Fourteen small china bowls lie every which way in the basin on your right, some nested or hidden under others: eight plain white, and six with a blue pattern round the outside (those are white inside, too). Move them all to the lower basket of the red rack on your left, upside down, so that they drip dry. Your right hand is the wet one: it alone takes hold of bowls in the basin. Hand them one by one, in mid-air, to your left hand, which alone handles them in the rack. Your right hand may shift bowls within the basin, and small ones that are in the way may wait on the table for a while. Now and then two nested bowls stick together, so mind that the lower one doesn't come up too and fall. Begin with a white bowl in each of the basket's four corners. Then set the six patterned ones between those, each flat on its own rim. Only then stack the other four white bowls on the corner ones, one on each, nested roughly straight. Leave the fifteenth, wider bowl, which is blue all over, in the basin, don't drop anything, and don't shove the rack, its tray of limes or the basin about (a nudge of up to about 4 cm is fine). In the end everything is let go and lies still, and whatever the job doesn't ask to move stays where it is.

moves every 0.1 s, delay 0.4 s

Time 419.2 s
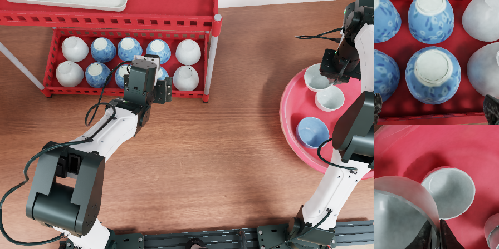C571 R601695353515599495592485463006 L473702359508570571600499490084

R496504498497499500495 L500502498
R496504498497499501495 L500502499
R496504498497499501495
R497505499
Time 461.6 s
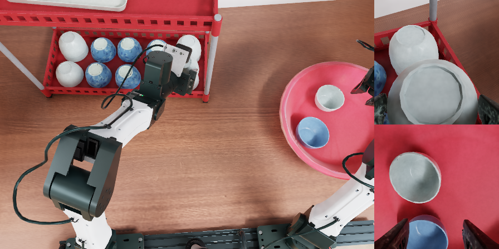C571 R616691340483598512579521442046 L496696367539555574590496456074

hold
hold
hold
hold
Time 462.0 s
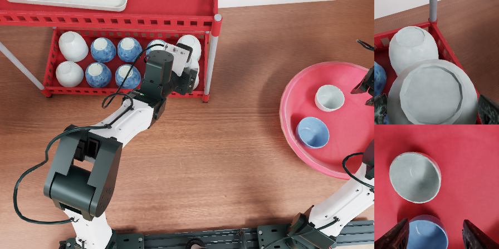C571 R616691340483598512579521442046 L496696367538555574590497456074

hold
R492525500503510503500 L500517496498501502490
R484550500505520506500 L499534492496502505490
R479549493501518508500 L498540491496502506490
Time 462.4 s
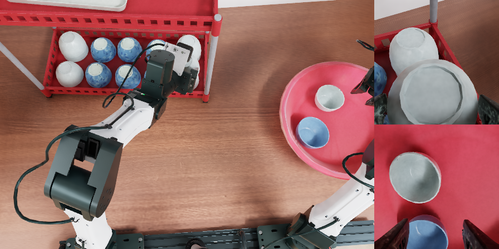C571 R616691340483598512579521442046 L497695368538555574590497457074

R477526494498511508500 L497540490497502505490
R482510504501504504500 L496531490498502504490
R484514506501501503500 L496525490498502504490
R485520502500501503500 L498511495500502503490
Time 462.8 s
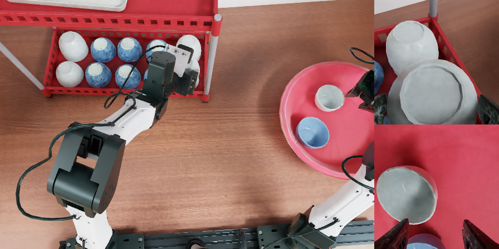C571 R616703340483597515573522436046 L497700368537557573590497457074

R486525500499501503500 L500500500502502502490
R487523497498501504500
R488519496498501504500
R499508498500500501500 L500500499502502502514
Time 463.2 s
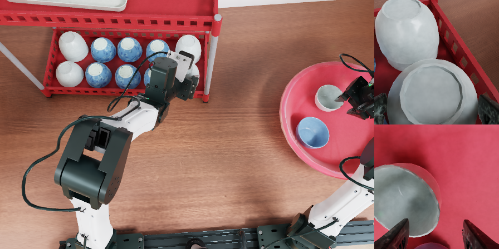C571 R612709341482597516569524432046 L497706367536558572590498456074

R508500500501500498500 L500500500502501502512
R507499500501500498460 L496491493501502502510
R505500501501500498460 L492485484499501503500
R504500501501500499477 L484479477
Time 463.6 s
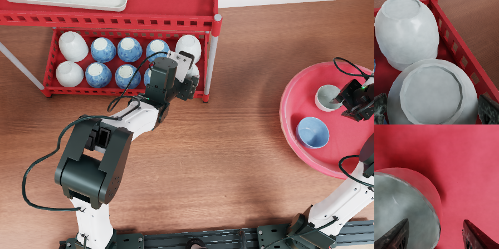C571 R611714341482597515569524431046 L497706367536558573590498456075

R503500501502500499494 L476470473501501500500
R503499501502500499495 L473474471
R503500501502500500495 L472482471500499499500
R503500501 L480493477
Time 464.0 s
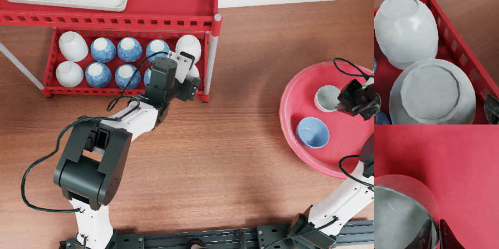C571 R612714341483597515569523432006 L496705366536559572589501455086

R503499501 L489499484
R499500498 L493503489
R498500499 L493504490
R497500499 L493503490
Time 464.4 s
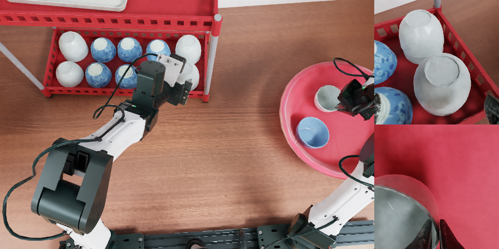C571 R612714341483597515570523432006 L491696360536557574589502455086

R497500499 L493503490
R496482503501500501495 L495501493
R495464506503500501495 L498498496
R498460505502500500495 L499499498
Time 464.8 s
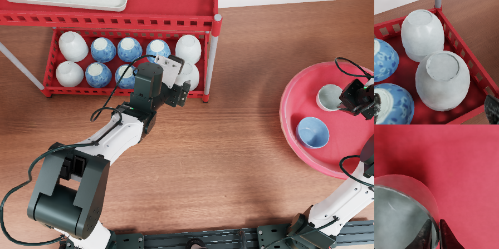C571 R613714342484597517569523432006 L490695359536556574590502455086

R503459507504500498495
R503467506504500497495
R504474506505500497495
R504478507505500496495
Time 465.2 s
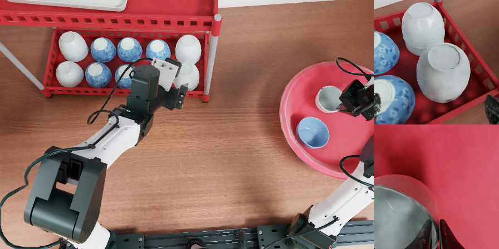C571 R612713340482597514569523431006 L488696357536558573589501455086

R503479506505500497495
R503479506505500497495
R503479506505500497495
R503482506504500497495
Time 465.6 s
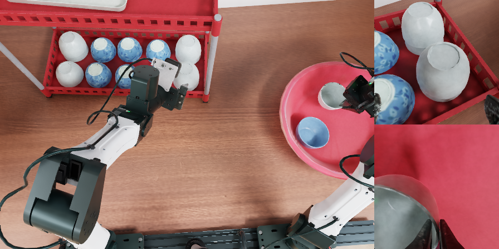C571 R612708340481597513569523431006 L488696356536558573589501455086

R502488504503500498495
R501497501
hold
R499502499
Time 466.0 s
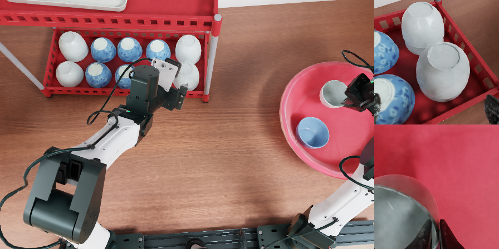C571 R612704341482597515569523432006 L488696356536558573589501455086

R499502499
R499502499
R500502499
R500502499
R500502499
R500502499
R499502499
R499502499
R499502499
R499502499
R499502499
R499502499
R499502499
R499502499
R463485492519490503495 L502487491493499479500
R427468485539481505495 L503473483487498458500
R401452482550474507495 L514460471481501440511
R390445490555469508495 L529453463479506431511
R394460490548469512495 L541458452472515432506
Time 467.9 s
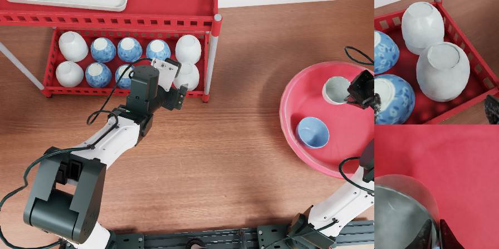C571 R613702342484597518569524432006 L488696356536558573589501455086

R399476484537470515495 L544465445466522435500
R406480482531470517495 L543472445460527444500
R409478481530469517495 L541479446455532453500
R415477480527468516495 L541482446453536464500
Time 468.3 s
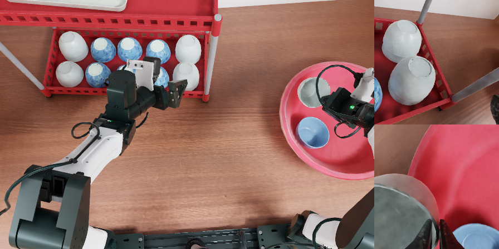C571 R586689337476573564582550473006 L489684350562538569576450458096

R419481477522467515495 L541487445452540472500
R429490479515469513495 L535487457461535481500
R438500483509472511495 L527486471470528489500
R451506486504477509495 L516490488481517495500
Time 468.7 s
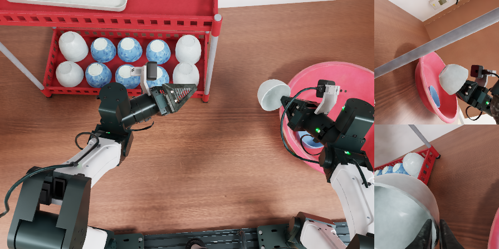C571 R557680335448536577578557526006 L501670336589509544526410465096

R459504488503481507495 L510493497491509498500
R475495494503488505495 L508499503496503499500
R487488500503493503495 L509500506498500500500
R495488503503497502495 L516500508
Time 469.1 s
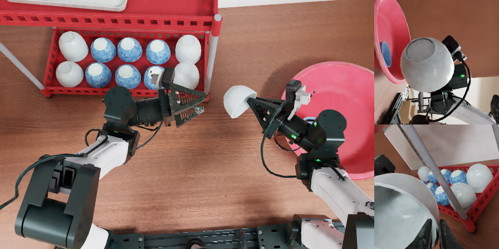C571 R536672331424511564560550562006 L509665324599499516500400490096

R496489504503498501495 L523499509500500500500
R496491504502498501495 L529497510503499499500
R497492504 L533499512503499500500
R497492504 L529501512
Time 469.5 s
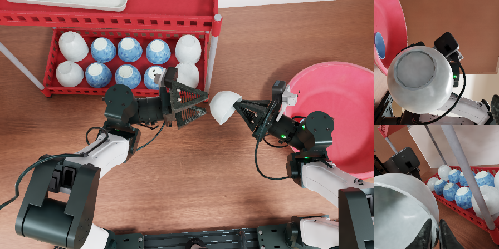C571 R527671328415503553547549573006 L510664323599498511498400497096

R497492504 L525500511502498500500
R497495503 L517499510502498499500
R498498502 L512500509
L504503506
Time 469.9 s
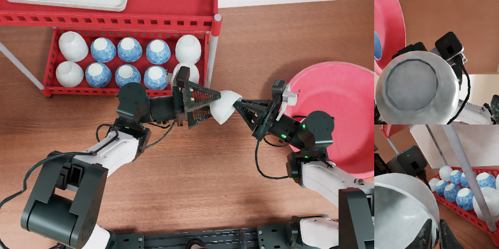C571 R527671328415502552546549574006 L517663323600498510499400497096

L499503501500501500500
L499504501500501500460
L501504500499501501460
R500504500 L502502501500501500460
